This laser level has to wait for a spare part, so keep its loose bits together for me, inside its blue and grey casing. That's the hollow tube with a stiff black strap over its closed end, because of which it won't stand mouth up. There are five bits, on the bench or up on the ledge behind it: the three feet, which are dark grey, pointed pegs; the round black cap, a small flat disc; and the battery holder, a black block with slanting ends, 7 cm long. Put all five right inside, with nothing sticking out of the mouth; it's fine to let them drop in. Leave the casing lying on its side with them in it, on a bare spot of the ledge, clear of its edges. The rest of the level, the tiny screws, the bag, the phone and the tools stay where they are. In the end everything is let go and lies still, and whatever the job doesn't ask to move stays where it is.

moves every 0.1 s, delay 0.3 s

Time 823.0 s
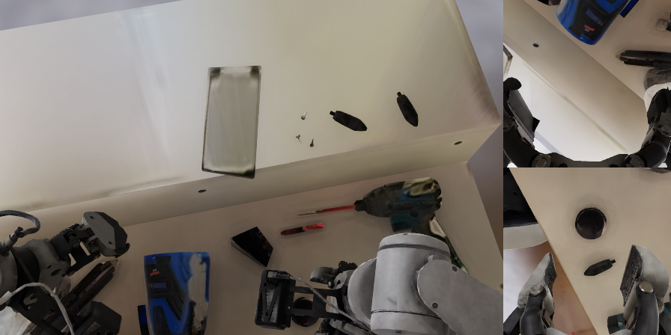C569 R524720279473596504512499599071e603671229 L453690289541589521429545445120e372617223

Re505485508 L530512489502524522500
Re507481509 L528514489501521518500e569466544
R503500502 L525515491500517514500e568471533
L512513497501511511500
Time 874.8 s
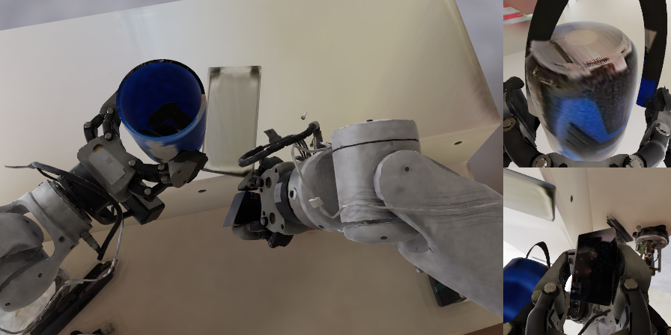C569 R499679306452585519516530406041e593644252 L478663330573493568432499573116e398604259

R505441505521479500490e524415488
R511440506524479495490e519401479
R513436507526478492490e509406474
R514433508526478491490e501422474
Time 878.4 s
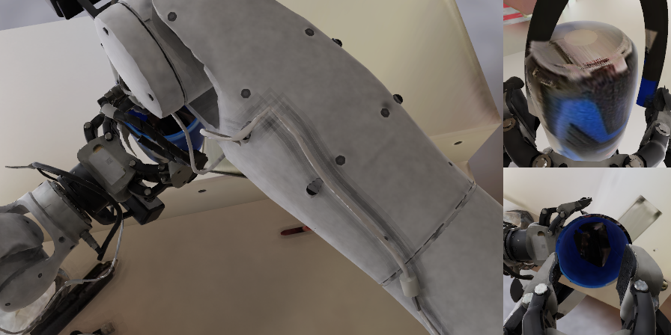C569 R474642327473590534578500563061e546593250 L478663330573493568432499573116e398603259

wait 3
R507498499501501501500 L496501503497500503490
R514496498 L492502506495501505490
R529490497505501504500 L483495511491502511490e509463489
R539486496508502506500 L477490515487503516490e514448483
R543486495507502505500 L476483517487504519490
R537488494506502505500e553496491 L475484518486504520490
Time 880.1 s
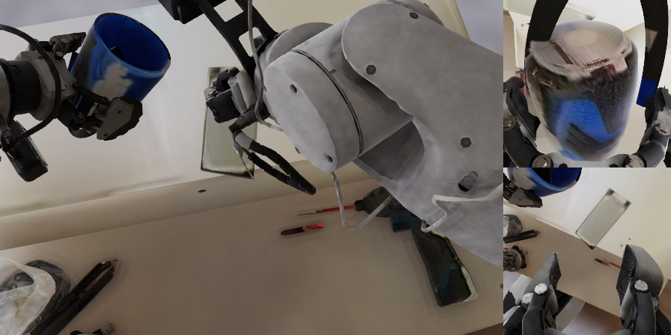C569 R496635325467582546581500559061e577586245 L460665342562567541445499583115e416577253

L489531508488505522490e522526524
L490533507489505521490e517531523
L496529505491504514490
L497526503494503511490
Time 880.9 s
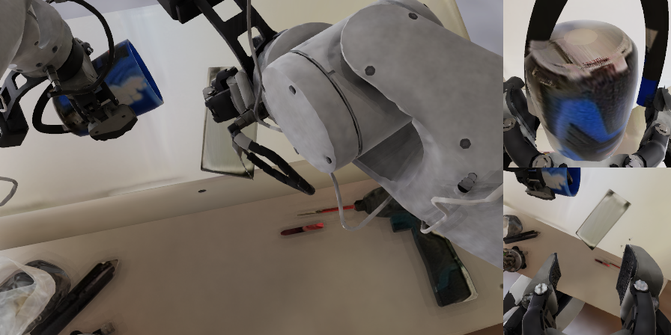C569 R496635325467582546581499559061e577586245 L453686347521597511456500590115e435592268

L501504500
hold
L498501500
L498501500
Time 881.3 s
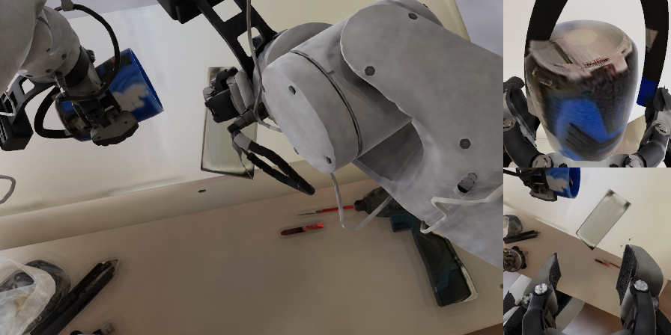C569 R496635325467582546581499559061e577586245 L452691347519598510456499590115e433595270

L498501500
L498501500
L498501500
hold
hold
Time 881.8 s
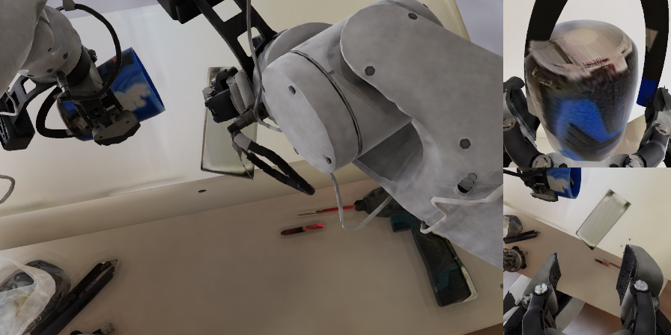C569 R496635325467582546581499559061e577586245 L452691348519598510456499590115e433595270

hold
L499501499500500500514
L499501499500500500505
hold
hold
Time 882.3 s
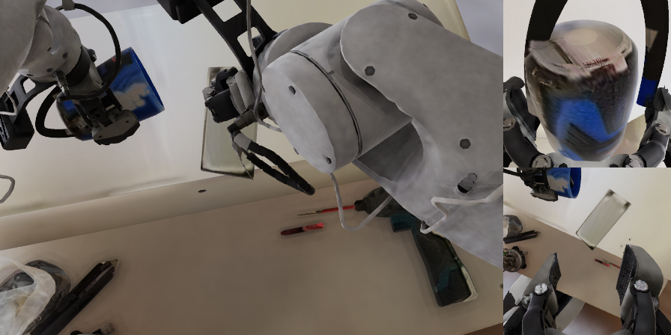C569 R496635325467582546581499559061e577586245 L452691348519598510456499590115e433596270

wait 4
L499491500
L497482499
L493467497
L491457496
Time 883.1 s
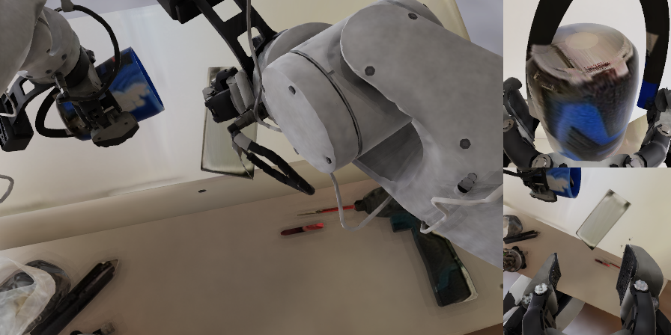C569 R496635325467582546581499559061e577586245 L452691347519598510456499590119e433595269

L491452497e482481486
L491454497e479485487
L497466498
L500478499
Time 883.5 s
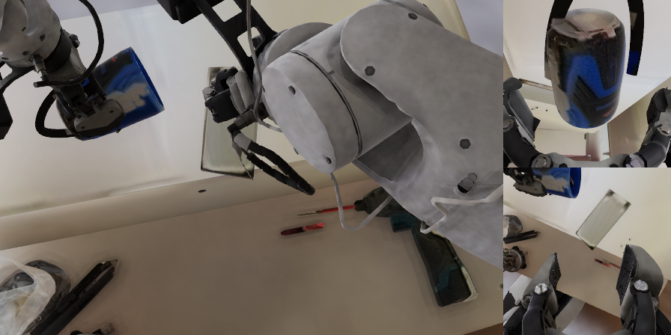C569 R496635325467582546581499559061e577586245 L449678346518598509456500590119e431589266

L500490499
L500496500e494502500
Le495503501
hold
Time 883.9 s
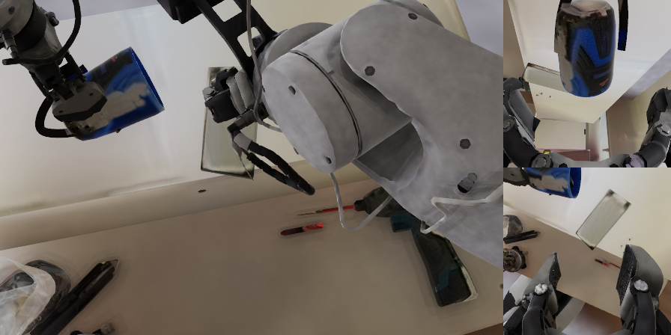C569 R496635325467582546581499559061e577586245 L447666345519598510456499590119e426584263

hold
hold
hold
hold
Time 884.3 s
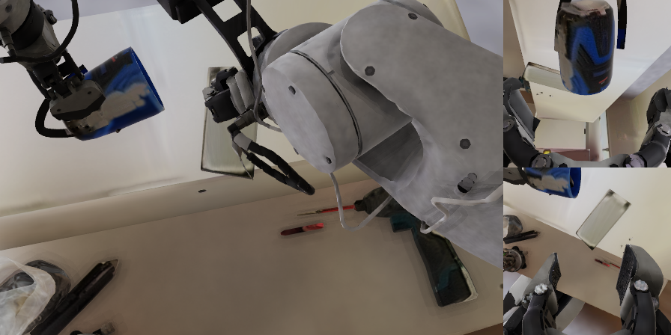C569 R496635325467582546581499559061e577586245 L447665345519598510456499590119e424584262

hold
hold
hold
hold
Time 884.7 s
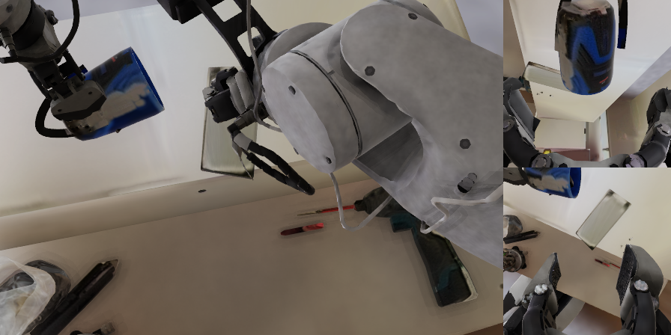C569 R496635325467582546581499559061e577586245 L447665345519598510456499590119e424584262

hold
hold
hold
hold
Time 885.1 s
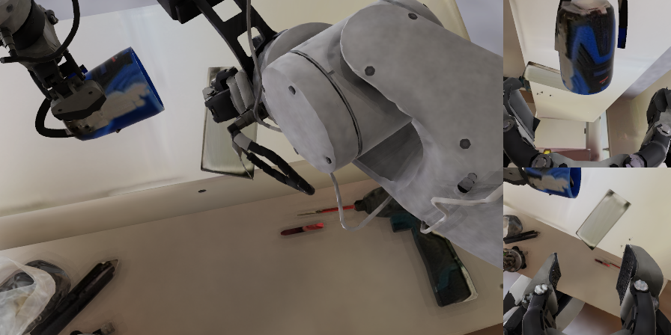C569 R496635325467582546581499559061e577586245 L447665345519598510456499590119e424584262

hold
hold
hold
hold
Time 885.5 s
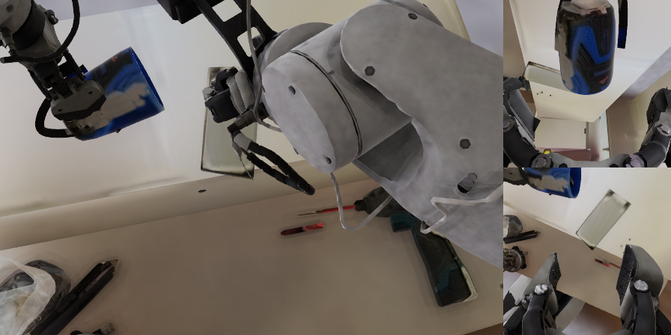C569 R496635325467582546581499559061e577586245 L447665345519598510456499590119e424584262

done
